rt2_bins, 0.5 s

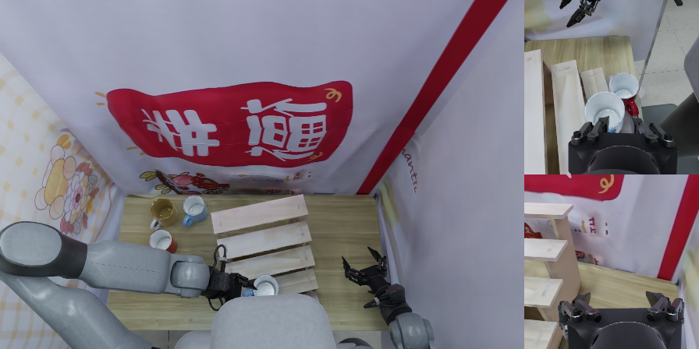R 302 -329 215, 79 22 -57, 27 -96 1, 89. L 188 -3 243, -8 -55 -83, -99 13 0, 36. Camera 62 -28 1397, 41 -2 -91, -5 -100 -1

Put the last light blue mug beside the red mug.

0 128 128 128 128 128 128 0 121 126 124 127 127 121 151
